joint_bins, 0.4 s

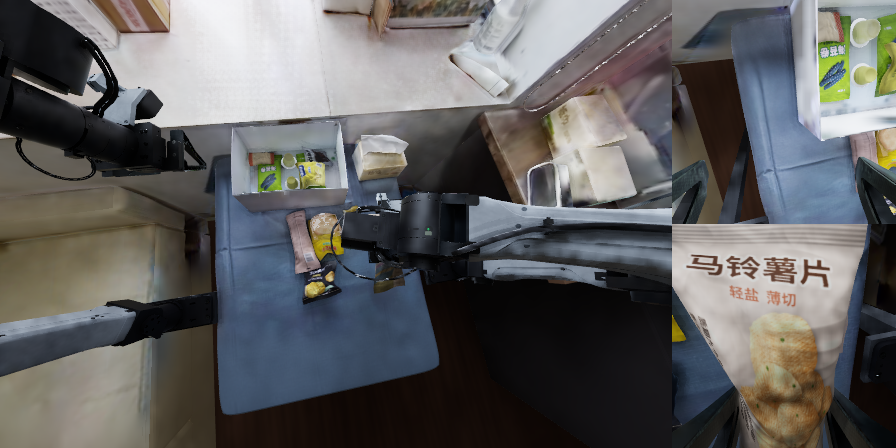R joints 72 94 72 -77 1 79, 78 -161 121, -4 -14 -99, -11 -98 14, 56. L joints -24 93 92 -77 5 -18, 298 254 213, 16 -16 -97, -12 -98 15, 97. Camera 67 -6 569, 20 -9 -98, -16 -99 6

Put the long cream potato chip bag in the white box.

128 128 139 117 128 128 140 128 128 128 128 128 128 255
